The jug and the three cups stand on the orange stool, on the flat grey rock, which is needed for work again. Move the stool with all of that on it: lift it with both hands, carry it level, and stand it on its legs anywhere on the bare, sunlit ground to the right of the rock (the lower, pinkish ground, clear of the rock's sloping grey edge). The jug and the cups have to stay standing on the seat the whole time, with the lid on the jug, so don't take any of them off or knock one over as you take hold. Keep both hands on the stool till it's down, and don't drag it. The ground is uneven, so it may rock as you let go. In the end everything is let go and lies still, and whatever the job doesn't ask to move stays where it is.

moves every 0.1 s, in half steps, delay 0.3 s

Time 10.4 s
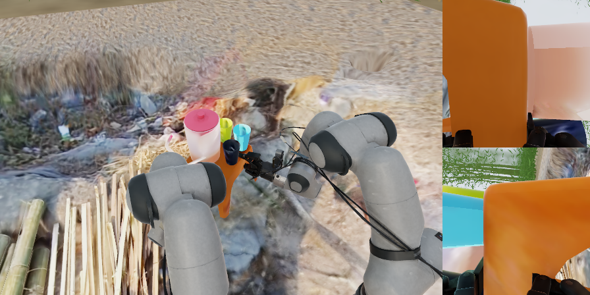C541 R519723486415497552502600509048e583620391 L487726468550489586496401490048e476627356

R500494498 L501498496
L502506498
R498508500 L500510500
R498506502 L500510502
R499504504 L501508504
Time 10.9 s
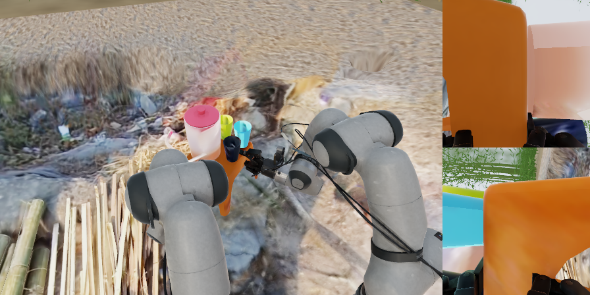C541 R519719485414498551502600508048e584617388 L487721467551491586497400491048e477623354

R499504504 L499506504
R499504504 L499506504
R499504504 L499506504
R499504504 L499506504
R499502504 L499504504
R499502504 L499502504
R497500505 L499500504
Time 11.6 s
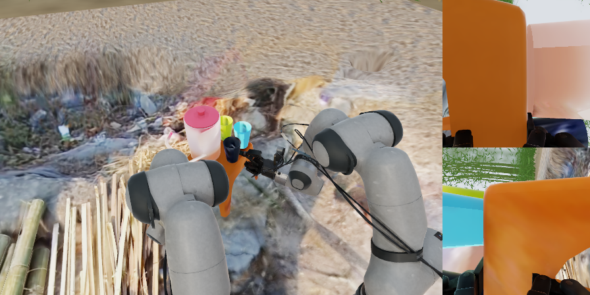C541 R519719485414498551503600508048e584617388 L488722466551492586497400492048e477623354

R497498505 L497500505
R499498504 L498498502
hold
hold
hold
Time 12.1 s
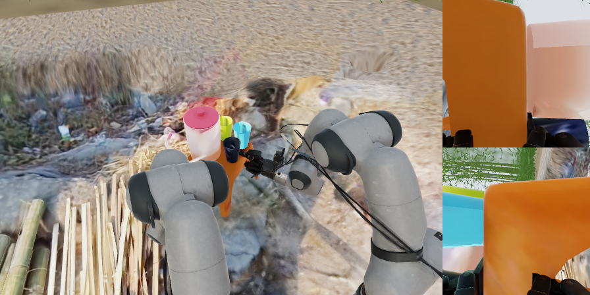C541 R519720485414498551503600509048e584618389 L488722467551492586497400492048e477623354

hold
R508498498 L508498498
R518496496 L516496497
R539494492 L538494494502502500490
R561492489500502500490 L560492492
R594488480500504502490 L591488487500504500490
R619486471498508500490 L613484482500504500490
R645482461498510502490 L634480478500504500490
R660476454498512502490 L648474473500504500490
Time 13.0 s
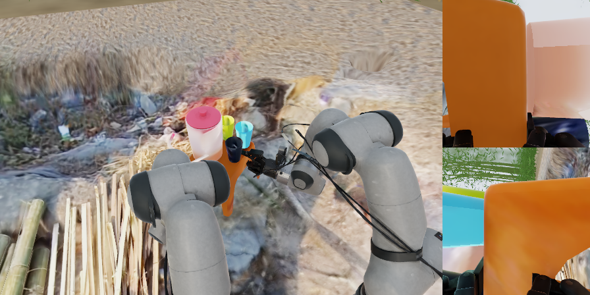C541 R523720486414498551503599510048e585618389 L492723467553491584497400492048e478623355

R669472450498512502490 L657470471500504502490
R673470447497514505490 L659468469500504502490
R671472446497514505490 L657468469500506502490
R668472444497516505490 L653470468500506502490
R664474445499516504490 L651470470500508502490
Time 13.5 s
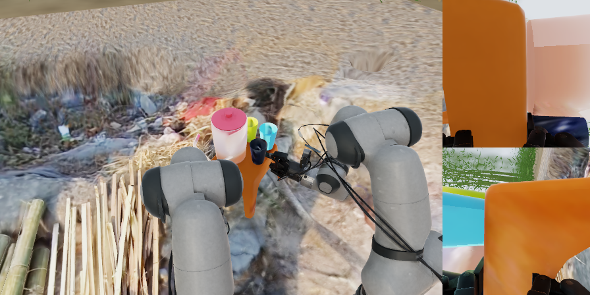C541 R550720482417498556505599510048e594614389 L518723465559491580496400492048e485622355

R662476445499516504490 L649472471500508502490
R662478445499516506490 L648474473500508502490
R663478449499518506490 L648474477501508504490
R663478451499518506490 L649476481500510502490
R664480453499520506490 L650478485500510502490
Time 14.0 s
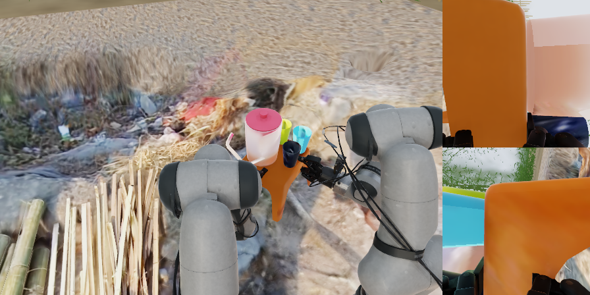C541 R579718476422498562505599509048e605611389 L546722461565491575496400492048e494621355

R664484455499520504490 L650482487500510502490
R665488457499520504490 L653486490500510502490
R665492459499520504490 L654492492500510502490
R666496461499518504490 L656496494500510502490
R666500465499516504490 L656498496500510502490
